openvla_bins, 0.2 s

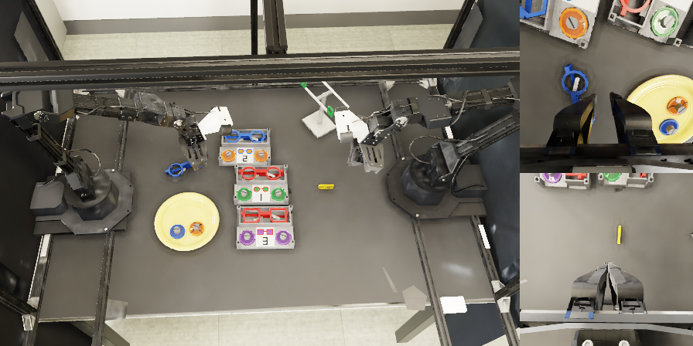R 235 -29 1182, -35 50 79, -6 -85 52, 0. L -164 -36 1283, 17 48 86, 32 80 -51, 16. Camera 1175, 0 -52 -86

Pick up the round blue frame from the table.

128 128 128 128 128 128 0 114 122 138 130 124 119 64
